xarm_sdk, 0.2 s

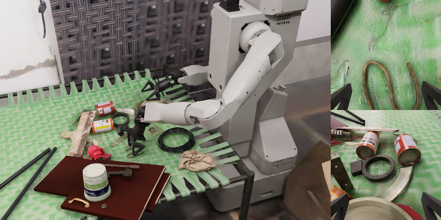R 437 -252 128, 93 -1 -38, -1 -100 2, 89. L 610 59 26, 36 6 -93, -7 -99 -9, 88. Camera 980 1557 1314, -28 -77 -56, -94 34 0
right.set_servo_cartesian([436.8, -252.4, 128.1, 177.7, -68.0, 1.7])
right.set_gripper_position(844)
left.set_servo_cartesian([610.0, 59.4, 25.6, -174.7, -20.5, -6.0])
left.set_gripper_position(829)

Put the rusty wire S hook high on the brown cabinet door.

left.set_servo_cartesian([607.6, 57.7, 14.0, -174.8, -19.7, -5.9])
left.set_gripper_position(847)
